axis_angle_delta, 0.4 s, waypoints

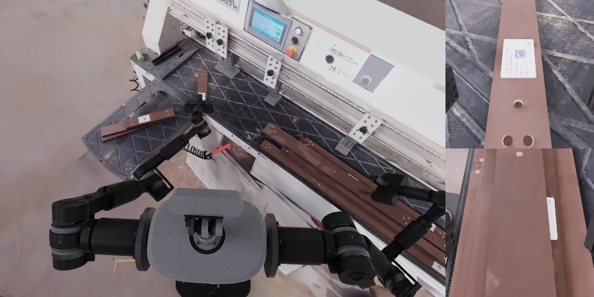R 326 -686 138, 42 55 -72, 80 -60 1, 80. L 801 110 75, 81 3 -58, 3 -100 0, 80. Camera -112 -35 1287, 45 1 -89, 4 -100 1

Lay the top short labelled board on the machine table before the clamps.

right position: 0.0 0.0 0.0
left position: -0.3 -0.1 0.1; rotation: 0.70 -0.68 0.22 0.3; gripper: 7.9
